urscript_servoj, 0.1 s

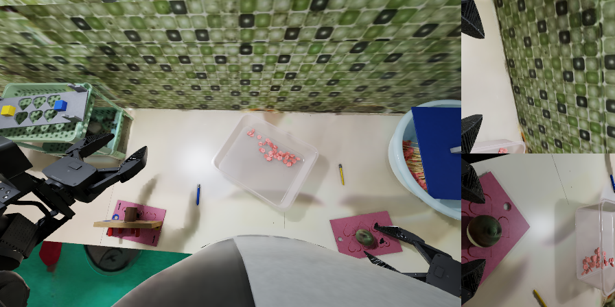R joints 75 -34 -27 -102 -7 -33 48, 53 -329 34, 37 64 -67, 87 -50 0, 71. L joints 56 7 48 -161 29 48 -34, 273 318 222, 79 -27 -55, -30 -95 3, 92. Camera 144 44 607, 26 8 -96, 6 -100 -6
servoj([1.3062, -0.5878, -0.4634, -1.7863, -0.1303, -0.5782, 0.8420]) # right
rq_move(60) # right
servoj([0.9822, 0.1168, 0.8410, -2.8175, 0.5006, 0.8336, -0.5939]) # left
rq_move(0) # left

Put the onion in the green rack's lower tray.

servoj([1.2983, -0.5854, -0.4542, -1.7899, -0.1237, -0.5708, 0.8363]) # right
rq_move(62) # right
